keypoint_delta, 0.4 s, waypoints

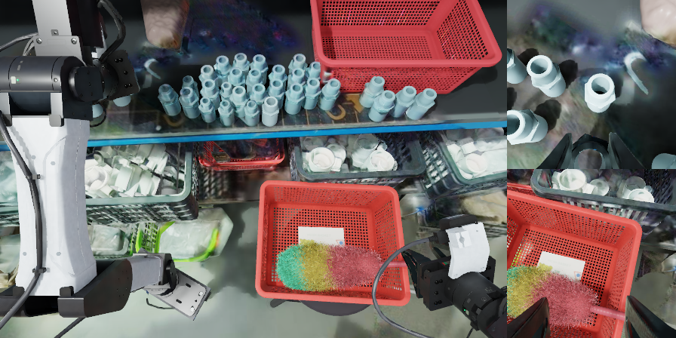R 285 532 93, -16 71 68, 97 -1 24, 50. L -254 425 375, -24 71 66, 95 1 32, 24. Camera 800, 0 91 42, 100 0 0

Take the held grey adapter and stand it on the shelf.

R502501500495501499504503500 L497533500468499491515499504
